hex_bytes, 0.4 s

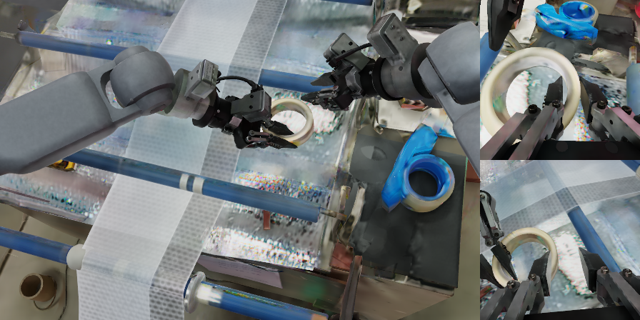R 42 658 438, -59 70 39, 55 0 83, 36. L 4 700 358, 76 64 -7, -8 0 -100, 19. Camera 822, -12 90 42, 99 13 0

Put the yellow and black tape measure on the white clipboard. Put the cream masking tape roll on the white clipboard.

8297AC88080F7F97D89B1800800800800800800FFF
